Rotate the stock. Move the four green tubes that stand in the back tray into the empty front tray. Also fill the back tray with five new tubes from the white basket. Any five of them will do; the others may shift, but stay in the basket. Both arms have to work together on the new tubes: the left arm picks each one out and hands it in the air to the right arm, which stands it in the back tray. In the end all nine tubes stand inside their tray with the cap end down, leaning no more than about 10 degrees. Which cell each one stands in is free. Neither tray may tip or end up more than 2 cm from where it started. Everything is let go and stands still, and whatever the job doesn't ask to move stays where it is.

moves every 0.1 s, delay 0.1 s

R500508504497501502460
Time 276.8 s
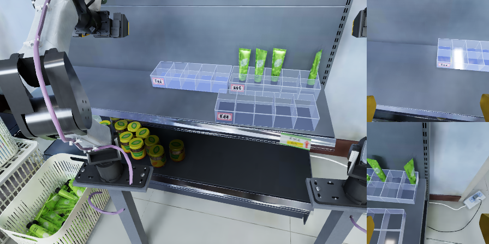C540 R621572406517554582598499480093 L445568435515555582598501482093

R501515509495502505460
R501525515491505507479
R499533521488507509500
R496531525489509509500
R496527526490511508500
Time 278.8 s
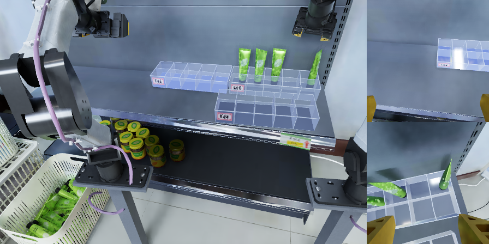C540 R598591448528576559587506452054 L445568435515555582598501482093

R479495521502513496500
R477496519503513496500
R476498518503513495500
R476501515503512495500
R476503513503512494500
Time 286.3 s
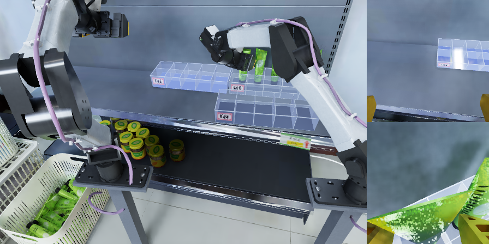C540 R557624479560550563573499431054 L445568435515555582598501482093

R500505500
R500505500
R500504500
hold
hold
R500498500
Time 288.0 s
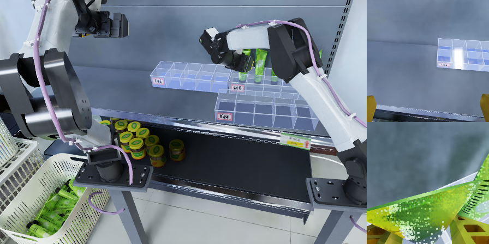C540 R557626479560550562573497431037 L445568435515555582598501482093

R500498500500500500463
R500496501
R500493502499499500490
R499487503499496500490
R500484503499494499490
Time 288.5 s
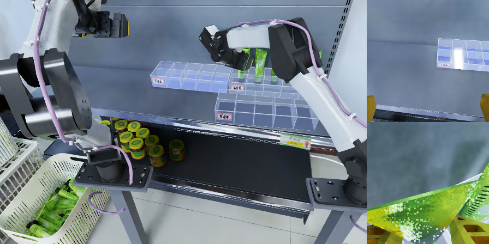C540 R556624480559550563573499432037 L445568435515555582598501482093

R501475502498491499490
R500463503500490500490
R499446504503488502490
R498434505505486503490
R497427500507485504490
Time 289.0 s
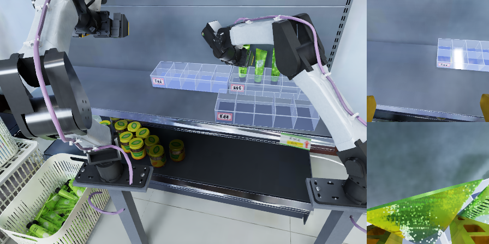C540 R556621480554553565580493440037 L445568435515555582598501482093

R495424497509485504490
R491430492509485505490
R486437488510486505490
R482456484508486504490
R477471481506487503490
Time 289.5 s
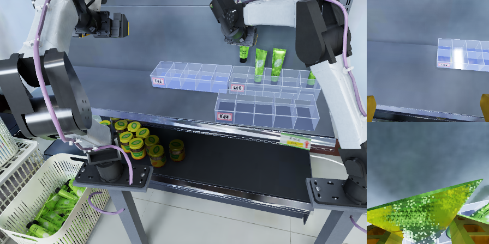C540 R555600477542551575588498453037 L445568435515555582598501482093

R473481478505486503490
R471483477505486504490
R473481476506486504490
R476476477508487505490
R477476477508487506490
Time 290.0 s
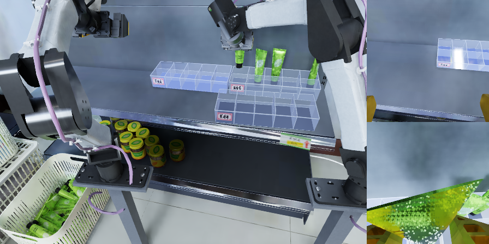C540 R548602468532553578594495466037 L445568435515555582598501482093

R477479476508487506490
R477482476508487506490
R478484475507487505490
R479485475507487505490
R480485474507487505490
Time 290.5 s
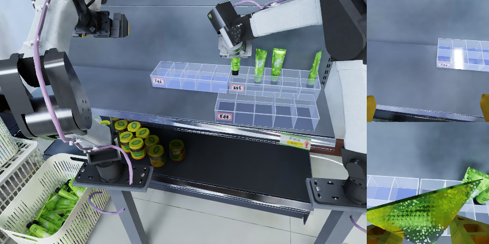C540 R543604458521554582598495479037 L445568435515555582598501482093

R481487473507487505490
R482488474507487505490
R484486482507490506490
R486485485507491506490
R487483486507491507490
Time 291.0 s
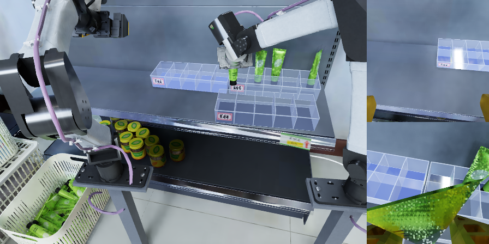C540 R539607448511555583599494491037 L445568435515555582598501482093

R489484484507491506490
R489482487507492506490
R489483491507494506490
R489485492506495506490
R491487492505495505490
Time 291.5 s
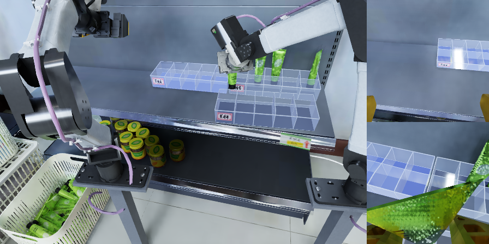C540 R538609444506554584600494496037 L445568435515555582598501482093

R491488491505495505490
R491488491505494505490
R492486493506495505490
R492483495506496506490
R492481496506496506490
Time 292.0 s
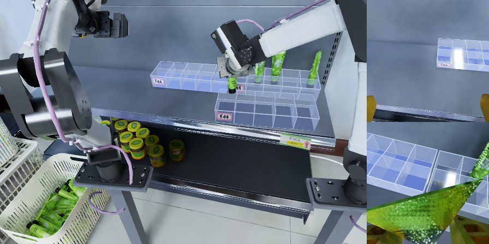C540 R537611442505556583600493499037 L445568435515555582598501482093

R492480497506497506490
R492480497506497506490
R493480497506497506490
R493482497506497506490
R495489499504498504490
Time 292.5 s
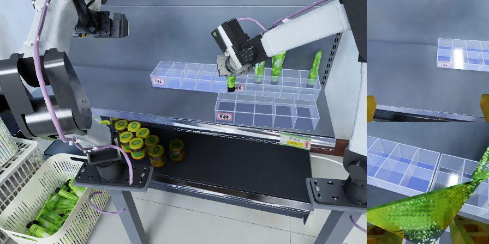C540 R536608441502553584600495501037 L445568435515555582598501482093

R497496501502499502490
R499502501
R500503500
R501504500
R501503500
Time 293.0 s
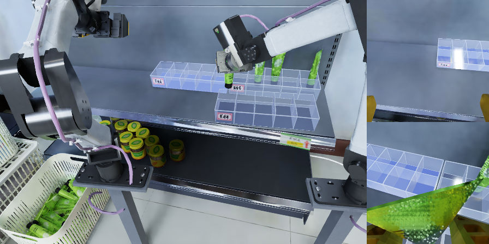C540 R535606441499551586600499502037 L445568435515555582598501482093

R501503500
R501503500
R501503500
R500502500
R500502500
R500502500
R499517500
R499530499
R498539499
R496535501
R495527502
R494520503
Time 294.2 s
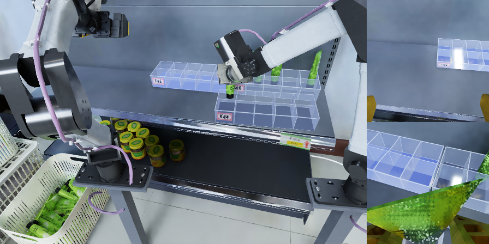C540 R535617440500553585600497502037 L445568435515555582598501482093

R496518503
R497518502
R497517502
R497515502
R498515502
